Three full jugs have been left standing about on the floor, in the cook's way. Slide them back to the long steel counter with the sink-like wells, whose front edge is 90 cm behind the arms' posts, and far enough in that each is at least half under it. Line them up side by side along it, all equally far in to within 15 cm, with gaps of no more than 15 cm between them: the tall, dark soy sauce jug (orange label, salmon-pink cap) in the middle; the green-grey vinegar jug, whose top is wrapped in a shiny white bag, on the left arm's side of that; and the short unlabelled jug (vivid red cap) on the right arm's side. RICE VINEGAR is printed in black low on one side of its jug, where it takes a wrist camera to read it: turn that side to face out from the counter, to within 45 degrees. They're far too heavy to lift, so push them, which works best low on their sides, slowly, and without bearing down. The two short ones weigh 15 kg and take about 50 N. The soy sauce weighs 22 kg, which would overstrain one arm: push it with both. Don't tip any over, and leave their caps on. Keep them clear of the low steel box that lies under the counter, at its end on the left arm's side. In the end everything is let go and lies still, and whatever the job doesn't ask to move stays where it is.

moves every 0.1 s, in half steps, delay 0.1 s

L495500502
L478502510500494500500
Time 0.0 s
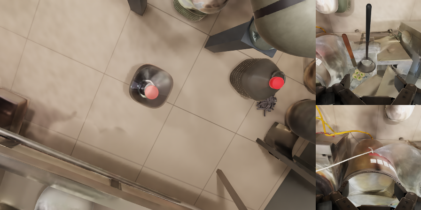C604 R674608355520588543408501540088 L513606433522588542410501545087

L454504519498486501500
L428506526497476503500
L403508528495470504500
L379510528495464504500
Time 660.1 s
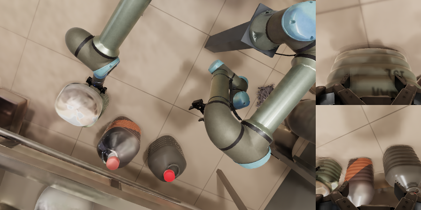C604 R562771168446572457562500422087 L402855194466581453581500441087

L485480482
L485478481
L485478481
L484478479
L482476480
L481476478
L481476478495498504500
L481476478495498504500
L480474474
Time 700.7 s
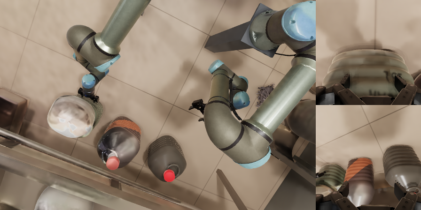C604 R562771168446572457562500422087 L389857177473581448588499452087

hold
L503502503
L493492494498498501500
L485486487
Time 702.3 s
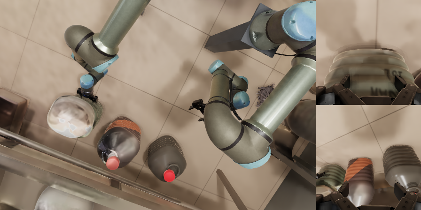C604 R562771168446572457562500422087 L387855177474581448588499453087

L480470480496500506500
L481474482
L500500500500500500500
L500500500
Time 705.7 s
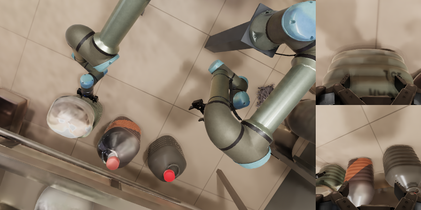C604 R562771168446572457562500422087 L387856176474581447589499455087

L482478489
L481478487
L481476487
L481476487
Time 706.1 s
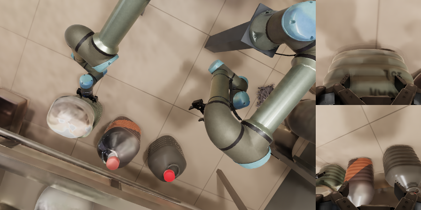C604 R562771168446572457562500422087 L387856176474581447589499455087

L477474484
L474470481
L477474482
L477474482
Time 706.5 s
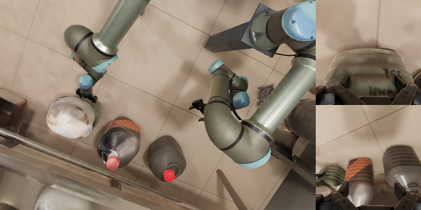C604 R562771168446572457562500422087 L386855176474581448589499455087

L476476480
L478476481
L478478479
L484480483
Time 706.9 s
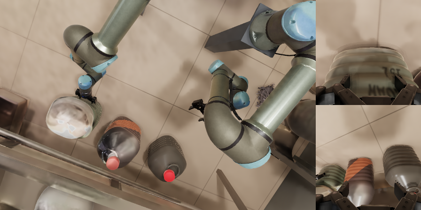C604 R562771168446572457562500422087 L385854175474581448589499455087

L479480479
L490486487
L485484482
L489482485
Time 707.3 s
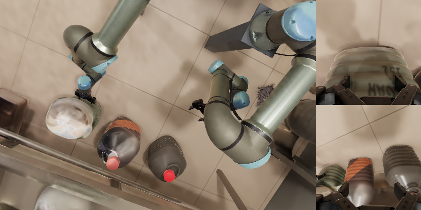C604 R562771168446572457562500422087 L385853174474581447589499455087

L485482481
L500500500500500500500
L500500500
L504510505
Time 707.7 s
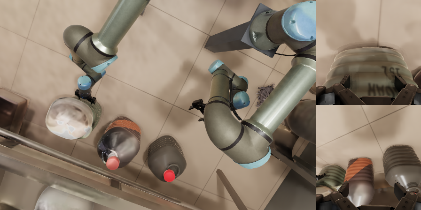C604 R562771168446572457562500422087 L385853174474581448589499455087

L501508502
L504510505
L496496500500496500500
L489486494499492503500
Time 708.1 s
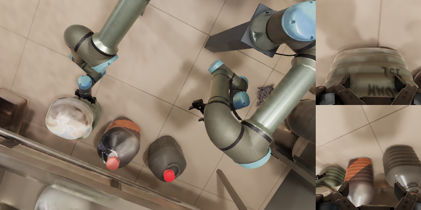C604 R562771168446572457562500422087 L385854174474581447589499455087

L485482491499492503500
L484480490
L484482490
L483478488
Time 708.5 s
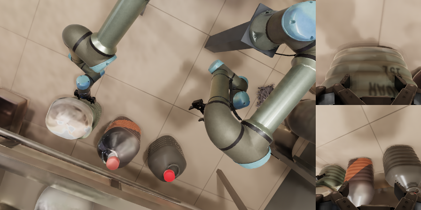C604 R562771168446572457562500422087 L384853174476581447591500458087

L483478486
L483476486
L479474483
L478472481
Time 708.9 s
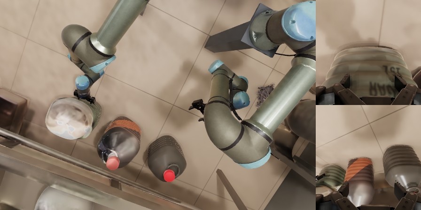C604 R562771168446572457562500422087 L384853174476581447591499458087

L479474479
L485478482
L481476478
L485476481
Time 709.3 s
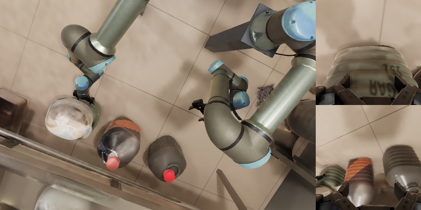C604 R562771168446572457562500422087 L383852174476581447591499458087

L481476478
L489482485
L488482483
L488480483
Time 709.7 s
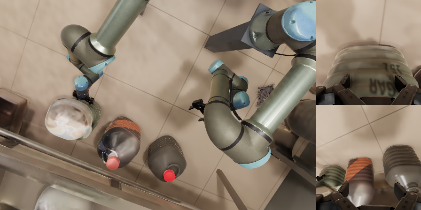C604 R562771168446572457562500422087 L382851173476581447591500458088

L490478483
L490478483
L483472477
L486476480
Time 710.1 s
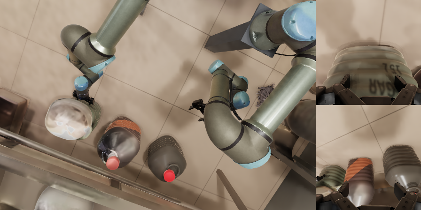C604 R562771168446572457562500422087 L383852174476582448591499458087

L478468470
L482474475
L482472475
L481474473
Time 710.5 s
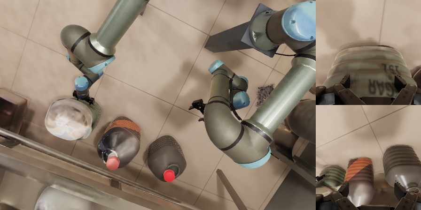C604 R562771168446572457562500422087 L383851173476582448591499458087

L500500500500500500500
L500500500
L505506506
L502502504
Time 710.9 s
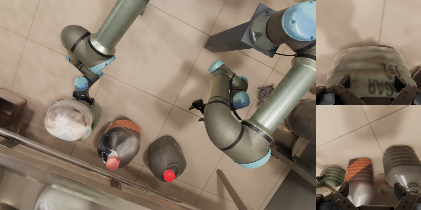C604 R562771168446572457562500422087 L382851173476582447591499458087

L502502504
L497494497498504501500
L490484487495508504500
L489482485497508503500
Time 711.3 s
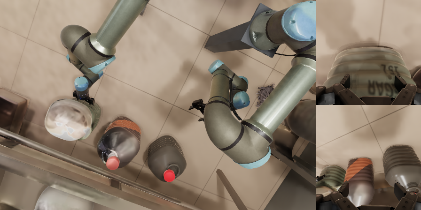C604 R562771168446572457562500422087 L382850172475581447590499456087

L492484488
L490480483
L486476480
L489480485
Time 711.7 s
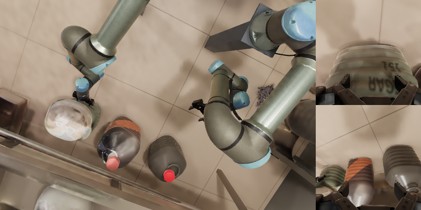C604 R562771168446572457562500422087 L382850172474581448589500454087

L489476485
L485474481
L485472481
L484474479
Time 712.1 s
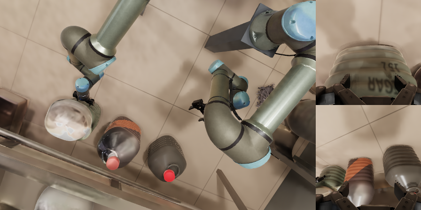C604 R562771168446572457562500422087 L382849172474582449589500455087

L482472480
L482474480
L481472478
L481474478
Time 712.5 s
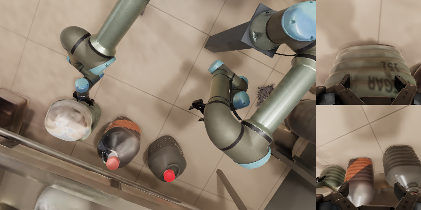C604 R562771168446572457562500422087 L383849172475582449589499455087

L500500500500500500500
L500500500
L502510505
L498508501
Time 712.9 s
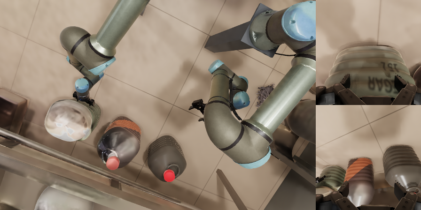C604 R562771168446572457562500422087 L382849171474582448589499455087

L502508504
L497496499498500501500
L492488493495500504500
L490484487
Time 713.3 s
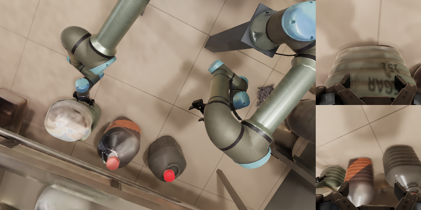C604 R562771168446572457562500422087 L382849171474581448589500455087

L490484487
L493486490
L491482489
L491480489
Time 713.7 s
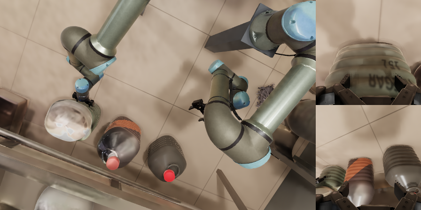C604 R562771168446572457562500422087 L382848170474581448589500455087

L490480487
L489480485
L487480486
L486478484
